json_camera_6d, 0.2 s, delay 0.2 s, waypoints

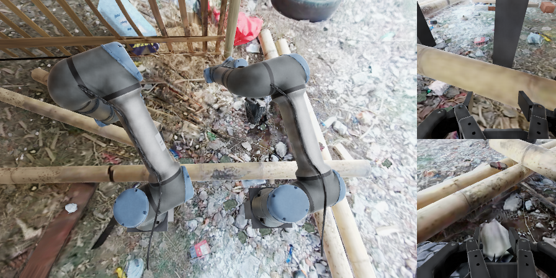R 314 -224 1243, 69 64 34, -57 77 -30, 46. L -285 71 1111, 29 93 23, -93 33 -14, 68. Camera 1272, 0 -36 -93
{"right": {"position": [0.314, -0.224, 1.243], "rotation": [0.454, -0.016, -0.891, -0.568, 0.765, -0.303], "gripper": 0.046}, "left": {"position": [-0.285, 0.071, 1.111], "rotation": [0.202, 0.175, -0.964, -0.935, 0.327, -0.137], "gripper": 0.068}}

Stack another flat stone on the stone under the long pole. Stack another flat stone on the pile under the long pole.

{"right": {"position": [0.190, -0.168, 1.229], "rotation": [0.358, 0.076, -0.930, -0.751, 0.616, -0.239], "gripper": 0.006}, "left": {"position": [-0.412, 0.108, 1.095], "rotation": [0.277, 0.127, -0.952, -0.861, 0.472, -0.188], "gripper": 0.068}}
